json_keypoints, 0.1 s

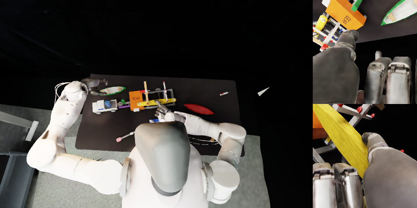R 448 65 118, 60 80 3, 0 -3 100, 42, tips -46 -73 195, -43 -127 199, -20 -80 98, 0 -81 92, 18 -88 81. L 489 390 220, 3 -34 -94, 99 12 -2, 53, tips -47 67 193, -46 134 199, -16 79 100, 3 80 94, 21 85 83. Camera 67 45 1156, 34 1 -94, 4 -100 0
{"right": {"points": [376.3, -30.8, 114.9, 448.2, 66.3, 87.1, 448.1, 64.2, 149.1], "thumb": [-45.6, -72.8, 195.2], "index": [-43.1, -126.6, 199.4], "middle": [-20.5, -79.6, 98.2], "ring": [-0.2, -80.7, 92.5], "little": [18.1, -88.2, 80.8]}, "left": {"points": [485.5, 430.8, 332.2, 524.8, 394.0, 218.9, 452.3, 385.0, 220.2], "thumb": [-47.1, 67.2, 192.8], "index": [-45.5, 133.7, 199.1], "middle": [-16.1, 79.3, 100.5], "ring": [3.0, 79.5, 93.8], "little": [21.4, 84.9, 82.7]}}

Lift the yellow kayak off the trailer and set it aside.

{"right": {"points": [356.8, -35.2, 113.8, 428.7, 61.6, 92.3, 428.6, 60.0, 141.5], "thumb": [-45.6, -72.7, 195.2], "index": [-43.0, -126.5, 199.4]}, "left": {"points": [485.6, 430.9, 331.9, 526.3, 394.4, 218.6, 451.1, 385.1, 219.9], "thumb": [-46.7, 68.0, 192.8], "index": [-45.5, 133.6, 199.1]}}
